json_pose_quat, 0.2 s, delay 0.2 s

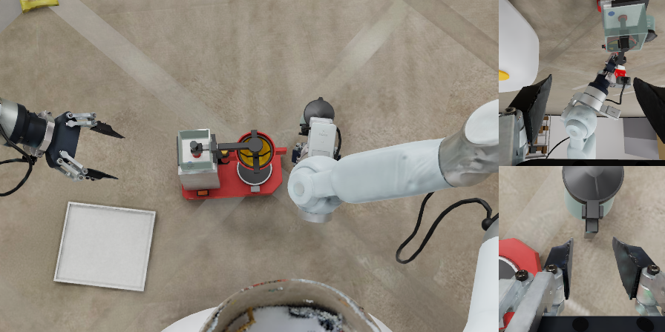R 477 -156 97, 47 -13 -87, -23 -97 2, 34. L 431 214 324, -19 -74 -64, 97 -25 0, 69. Camera 102 24 1435, 25 -3 -97, -11 -99 0
{"right": {"position": [0.477, -0.156, 0.097], "rotation": [0.039, 0.961, -0.111, 0.250], "gripper": 0.034}, "left": {"position": [0.431, 0.214, 0.324], "rotation": [0.261, 0.716, 0.554, -0.334], "gripper": 0.069}}

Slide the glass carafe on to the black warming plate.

{"right": {"position": [0.477, -0.157, 0.090], "rotation": [0.039, 0.957, -0.129, 0.257]}, "left": {"gripper": 0.070}}
